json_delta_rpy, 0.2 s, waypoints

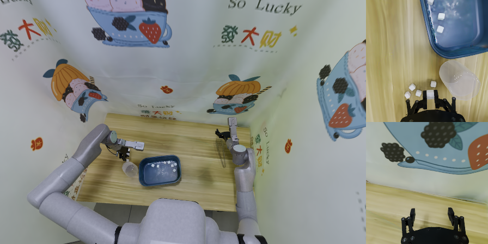R 563 -228 142, 79 14 -60, 17 -99 -1, 70. L 398 339 101, 0 -14 -99, -100 0 0, 15. Camera 74 -11 1181, 46 3 -89, 6 -100 0

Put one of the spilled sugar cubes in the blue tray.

{"left": {"position": {"x": -15.9, "y": -33.1, "z": 15.1}, "rotation": {"roll": -0.1, "pitch": -0.6, "yaw": -0.6}, "grip": 0.13}}
